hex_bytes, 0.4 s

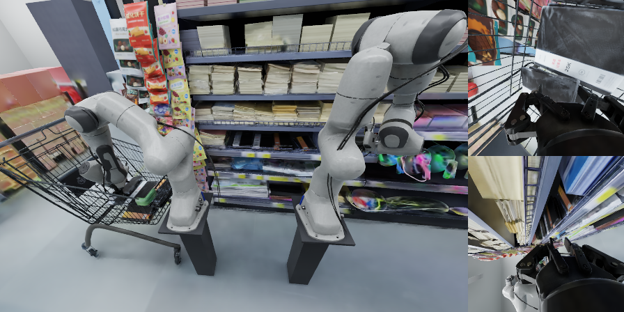R 506 524 804, -64 35 68, 24 94 -26, 35. L -782 819 810, 4 90 43, 7 42 -90, 87. Camera 689, -3 58 81, 100 6 0

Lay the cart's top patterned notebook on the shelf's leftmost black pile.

80080080080080080099680A82C84E7DF7EE7E300F
